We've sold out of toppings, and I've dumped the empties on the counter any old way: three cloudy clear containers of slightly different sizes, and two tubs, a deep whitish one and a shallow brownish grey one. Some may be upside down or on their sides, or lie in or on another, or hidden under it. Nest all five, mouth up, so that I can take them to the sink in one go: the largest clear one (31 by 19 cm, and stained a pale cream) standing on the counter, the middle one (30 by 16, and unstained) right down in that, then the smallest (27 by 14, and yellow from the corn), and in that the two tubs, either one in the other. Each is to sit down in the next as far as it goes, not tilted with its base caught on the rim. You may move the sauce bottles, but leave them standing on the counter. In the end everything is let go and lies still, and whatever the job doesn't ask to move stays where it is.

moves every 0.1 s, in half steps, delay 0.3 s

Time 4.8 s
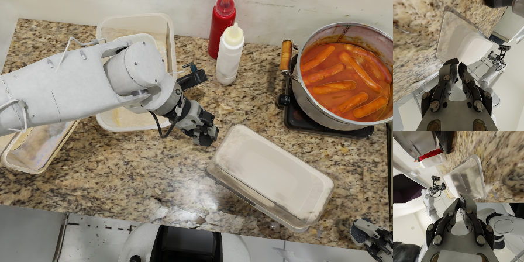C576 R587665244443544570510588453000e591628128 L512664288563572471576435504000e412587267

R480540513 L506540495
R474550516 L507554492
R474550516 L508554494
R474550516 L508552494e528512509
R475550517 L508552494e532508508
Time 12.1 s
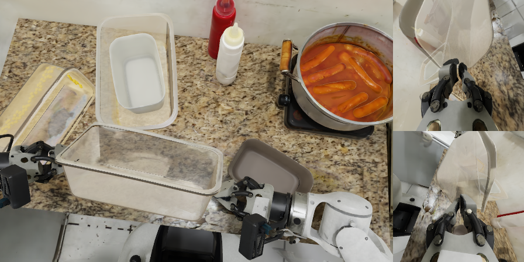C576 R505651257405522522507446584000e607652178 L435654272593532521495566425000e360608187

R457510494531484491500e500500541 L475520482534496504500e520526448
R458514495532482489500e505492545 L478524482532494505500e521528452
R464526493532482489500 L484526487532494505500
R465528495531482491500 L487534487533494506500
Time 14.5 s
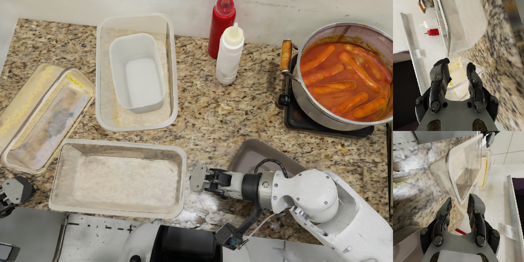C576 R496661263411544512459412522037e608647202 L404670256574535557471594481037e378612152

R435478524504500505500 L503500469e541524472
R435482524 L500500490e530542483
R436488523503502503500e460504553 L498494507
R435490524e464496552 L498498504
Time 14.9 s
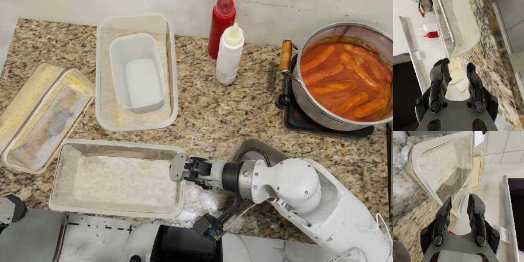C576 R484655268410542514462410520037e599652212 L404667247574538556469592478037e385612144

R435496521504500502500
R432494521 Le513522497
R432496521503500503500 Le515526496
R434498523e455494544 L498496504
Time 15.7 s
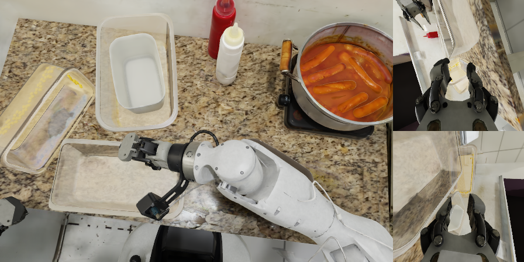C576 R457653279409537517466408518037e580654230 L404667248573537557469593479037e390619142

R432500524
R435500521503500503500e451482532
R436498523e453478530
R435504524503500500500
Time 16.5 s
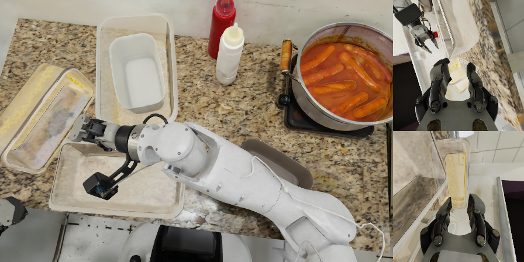C576 R431654289408534520469406516037e558650241 L404667248573537557469593479037e390619142

R460502514
R477502506
R481502505
R479504506
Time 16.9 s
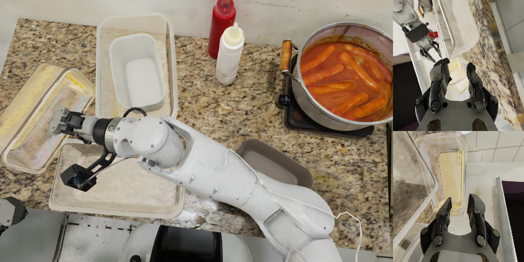C576 R421654293408533521470406515037e548648243 L404667248573537557469593479037e390619142

R478504505501500502500
R483504504
R486504501
R488502502
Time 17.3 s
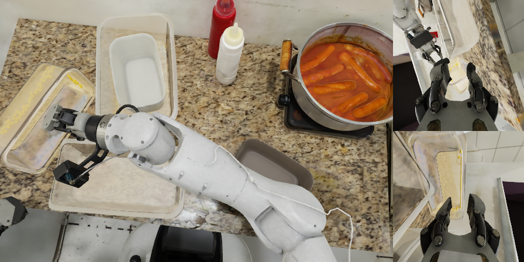C576 R417655294408532521471406515037e544647244 L404667248573537557469593479037e390619142

R488500502
R488502502
R487502500
R492500499
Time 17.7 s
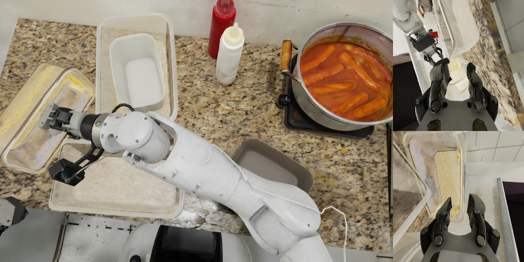C576 R415656295408532522471406515037e542646244 L404667248573537557469593479037e390619142

R496498498
hold
hold
hold
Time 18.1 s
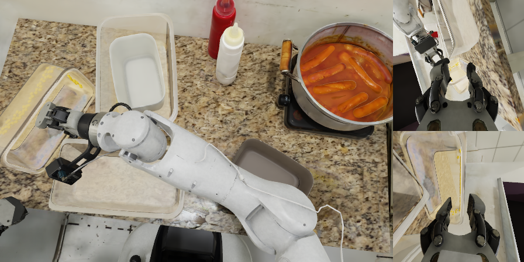C576 R413656296408532522471406515037e539645244 L404667248573537557469593479037e390619142

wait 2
R478504508500500503500
R457506517498498504500
R454512519
R461514521
R474512516
R486508508
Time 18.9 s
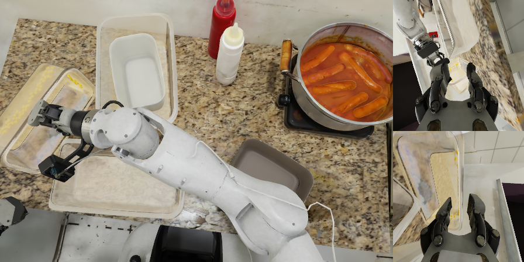C576 R406657298407530520473405515037e534643244 L404667248573537557469593479037e390619142

R495504504500502500463
R498502501500502500463
R500500500500500500477
hold
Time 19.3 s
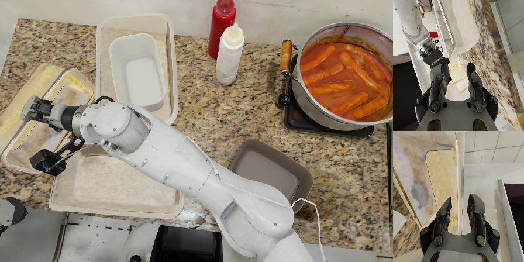C576 R403658300407530520472405515023e528640244 L404667248573537557469593479037e390619142

hold
hold
R500486500
R500472500
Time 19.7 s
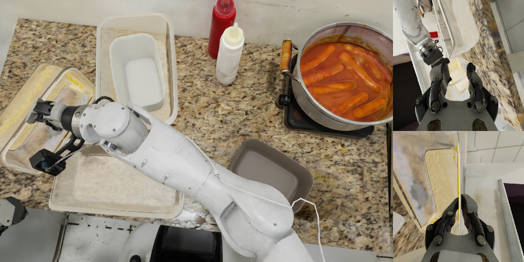C576 R403658300407530521472405515004e528640244 L404667248573537557469593479037e390619142

R501446502
R501428502
R503420503e512466521
R504420502e513464520
R508426501502502499497
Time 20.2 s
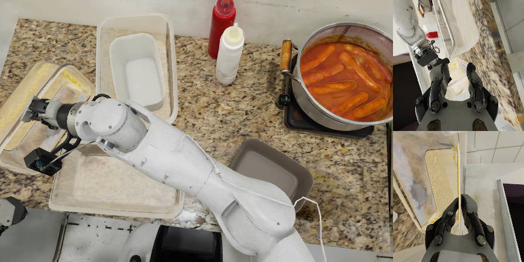C576 R403650300407531520471405516004e529637245 L404667248573537557469593479037e390619142

R510424500497504500497
R513426497486512496497
R516428497476518489497
R516424487474518490497e482464507
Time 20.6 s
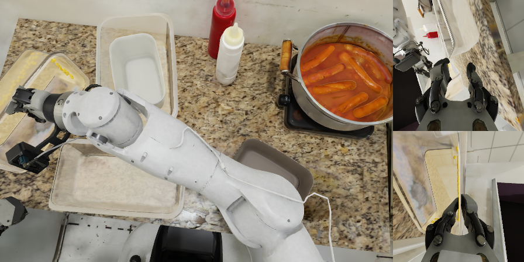C576 R404636299408533521471406518004e530631248 L404667248573537557469593479037e390619142

R518424488474520490498e478462505
R530436489476520486498
R533436484474520487498
R545450482474520487497e510448515
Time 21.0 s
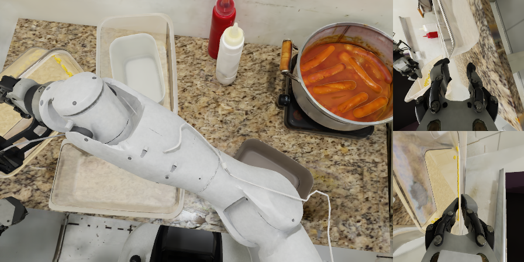C576 R409624299416547526465416541004e527626249 L404667248573537557469593479037e390619142

R552460481476520486498
R559478484476520486498
R556488478474520487498
R559500478473520486498e539458517
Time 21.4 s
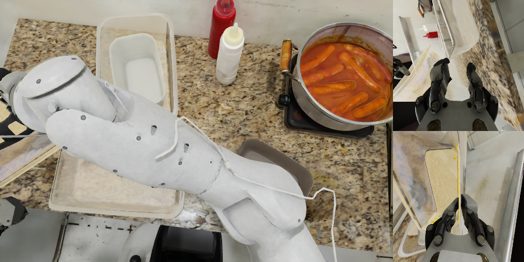C576 R418615295426562527465430562004e527618251 L404667248573537557469593479037e390619142

R561506480475520484498e546454519
R565516489478522482498
R560520482475522484498
R556526481475522484498e550448511
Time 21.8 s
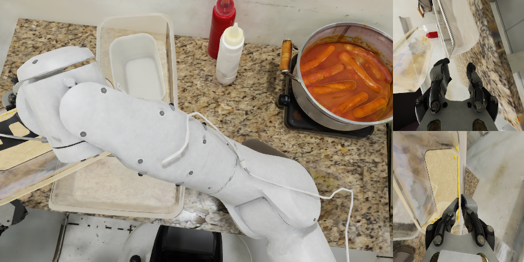C576 R430615289437574523469449580004e532612253 L404667248573537557469593479037e390619142

R558530486475522482498e553438509
R555534489475520482498
R552538491476522483498
R545546489473522483498
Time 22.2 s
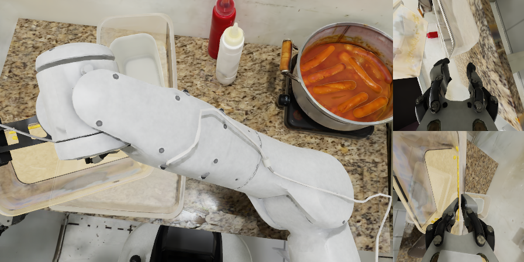C576 R441621284449585514478471593004e540604255 L404667248573537557469593479037e390619142

R541552490473522483498e519466498
R532552498476520483498
R524544501482516487498
R515536496484514490498
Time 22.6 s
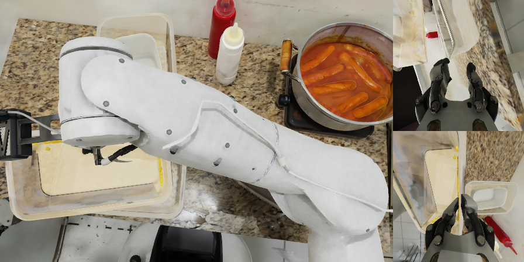C576 R449631281461592502490493599004e544598255 L404667248573537557469593479037e390619142

R509520498491508495498e500478497
R504516502493506495498e496476495
R507518505492508493498
R503520500491508495498
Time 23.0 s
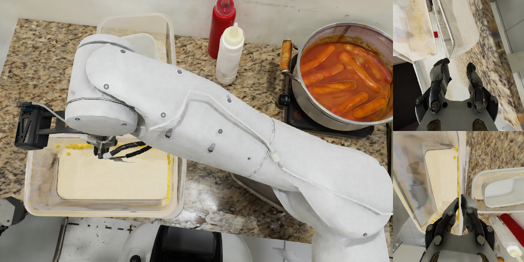C576 R452638280467594495499505600004e544596255 L404667248573537557469593479037e390619142

R502516499492506496498e493482495
R502514499495504497498e495472494
R505510506499504496498
R503510503496504495498
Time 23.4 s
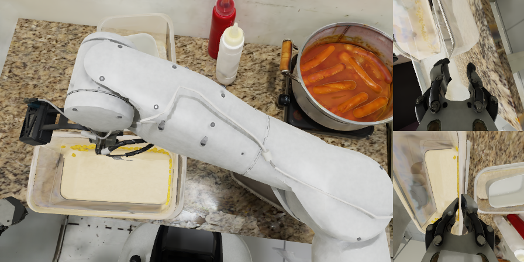C576 R453642280470595490504512599004e543593255 L404667248573537557469593479037e390619142

R500510500495504497498
R502510499494504499498e494474492
R502506499e499472493
R506502508
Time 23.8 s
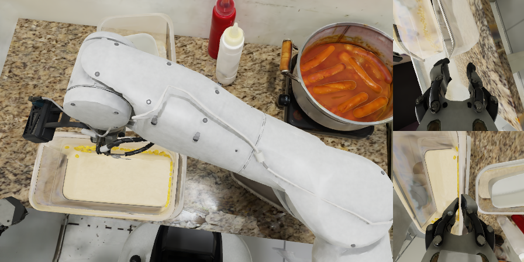C576 R453644281472595489507513599004e542590254 L404667248573537557469593479037e390619142

hold
hold
hold
R495492507
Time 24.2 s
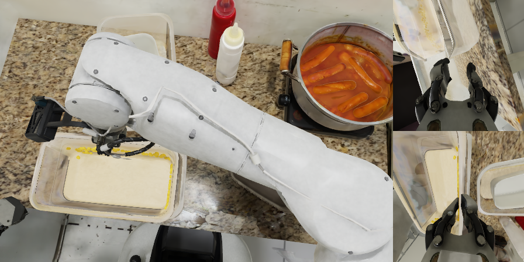C576 R454645280472595487508515599004e541588253 L404667248573537557469593479037e390619142

R489486512502498499498
R492512506
R496540501e499494498
R502556499e503496500
R507554499
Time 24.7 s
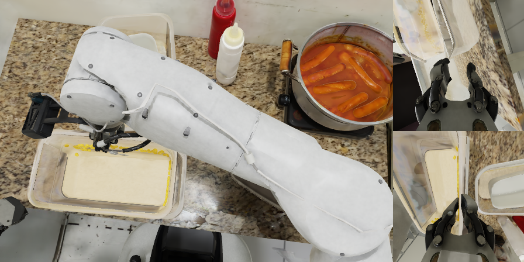C576 R452644282473595488507514599004e540588253 L404667248573537557469593479037e390619142

R503552495 L496472498
R502554496 L490444498
R502554496 L498434510
R501554494 L508436522
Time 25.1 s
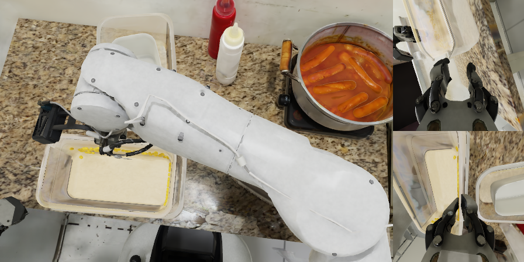C576 R452655281473596488507514599004e539589253 L403665248573537557470593479037e390618142

R501542494 L519442533
R502530496 L524446540e483514517
R500516497498500501514 L528452544e479522522
R500506497500500500513 L532450549
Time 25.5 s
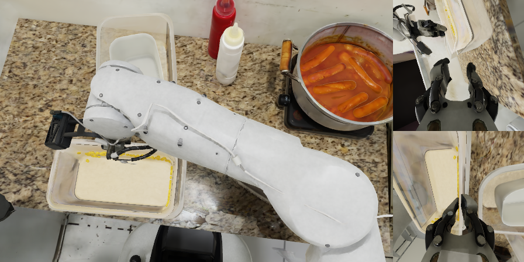C576 R452665281473596488507514599004e540593254 L404652252573537558470593479037e388616143

R500498497500500500509 L534456549
R501494494 L534460549
R523482487499500506523 L537462550
R544472478499500508523 L539462551e464520547
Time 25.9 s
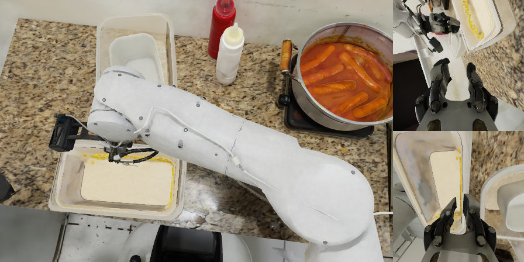C576 R452667280473595488507514599015e541593254 L410643261573537558469593478037e383619148

R558474476499500508513 L539466551491494502500e463520553
R559480471499498508500 L540464553484488503500
R561484471499498508500 L544466552480486503500
R560484472500498510500 L546470551475482504500
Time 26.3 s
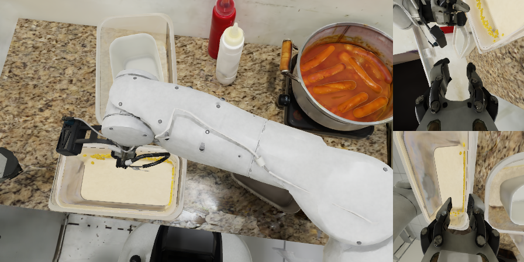C576 R459663276468594487506515599037e551591254 L416636272571540558470592474037e375620158

R560486472500498510500 L546474548474480506500e452500597
R560486470499498508500e585516481 L549476548475482507500e454482609
R560486470498498510500e584522476 L553480547477482506500
R559488468498500510500 L553486547474482506500
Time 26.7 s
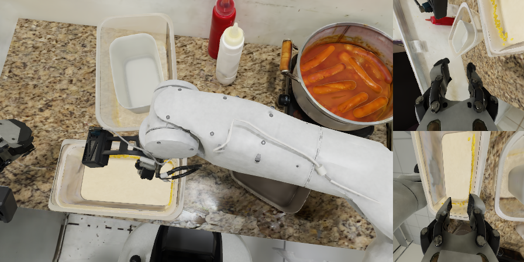C576 R471660270462592486503516599037e569590252 L424630283561553560475584452037e366618173

R559490471499500511500 L552496546469478507500e478418626
R559488471499498511500 L558502546469478507500e491416633
R560488472499500508500 L561510541468478508500e507418633
R559486471499500508500 L562516535469480507500
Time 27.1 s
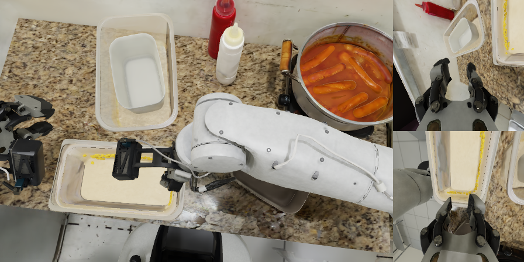C576 R484657264456588485501517598037e585592246 L434627292551565557482572433037e360608196

R559486471500498510500e570530449 L559526529471478505500
R560486472500500510500e567536443 L559534522471478505500
R535494482499500506500 L557542516471480505500e554418583
R511500494 L555546515471478505500e562414574
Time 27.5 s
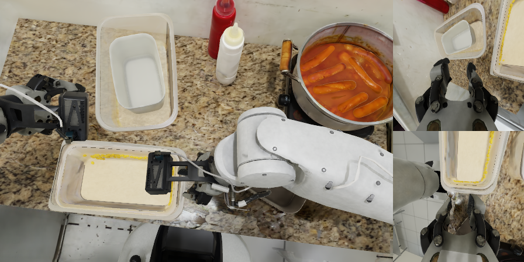C576 R496654258450585484499518598037e598594237 L446630300539578548494554416037e363592220

L542546517471476508500
L543550515472478507500
L538558516471476505500
L536562512469478507500
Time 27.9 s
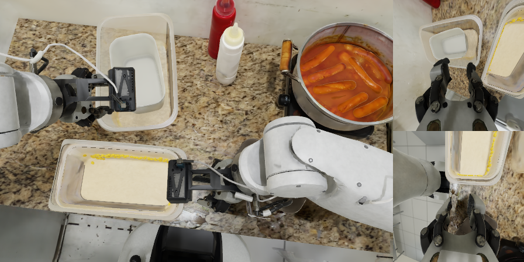C576 R500653256448584484498518598037e604598232 L458638302530589535508535406037e374580238

L526560513481486505500
L517554512491494502500
L511546507494496502500
L507528502
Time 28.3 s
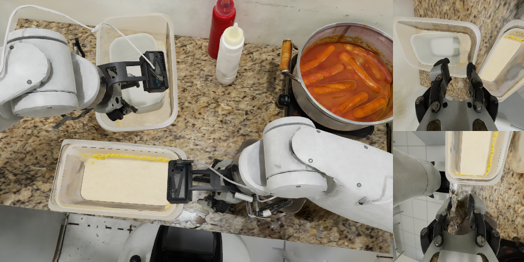C576 R500653256448584484498518598037e604598232 L466649305523595523521518404037e386576249

L503524500
L501526502
L501526502
L501520502
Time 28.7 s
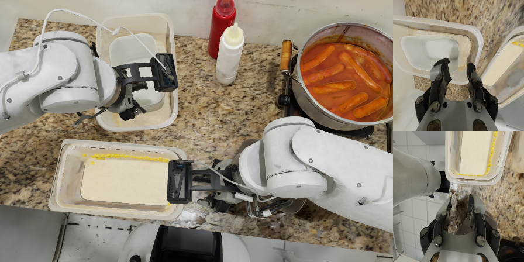C576 R500653256448584484498518598037e604598232 L468655307523595521522516404037e389578253

L500518500
L500516500
L500514500
L500514500
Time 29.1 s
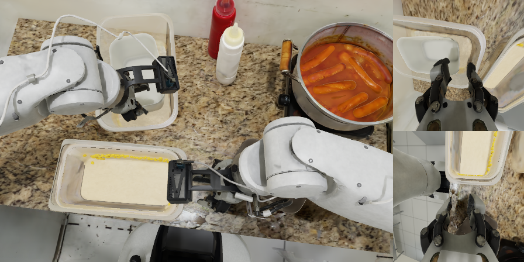C576 R500653256448584484498518598037e604598232 L468659307523595521522516404037e390579254

L500514500
L500512500
L500508500
L500504500
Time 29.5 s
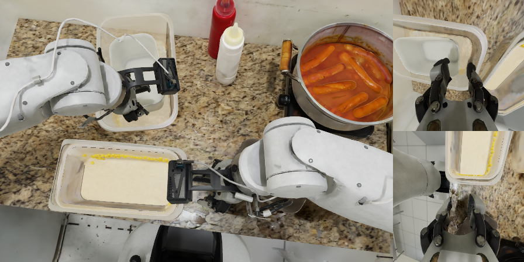C576 R500653256448584484498518598037e604598232 L468661307522595521522516404037e390580255

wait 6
R508490501506500501500 L497520500499502498500
R517480502514500502500 L494540502499504498500
R520474502517500502500 L493550503
R518474501517498502500 L495548504
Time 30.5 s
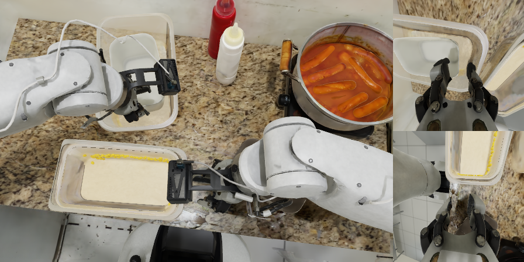C576 R501653256448584485498517599037e605597231 L468663308523595521521516404037e391581255

R522480502517496502500 L498534501
R525486503515496503500 L500520500
R528490500515496503500 L501506502500500500463
R530490499517496502500 L500502500500500500463
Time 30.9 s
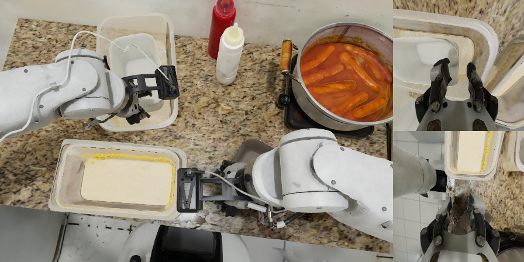C576 R506649256448585494496504600037e610597225 L467672308523595520521515403037e391584257

R530492499517496502500 L500500500501500502476
R528496500515494503500e523522461
R529498497514492502500e520524461
R529500497512492503500
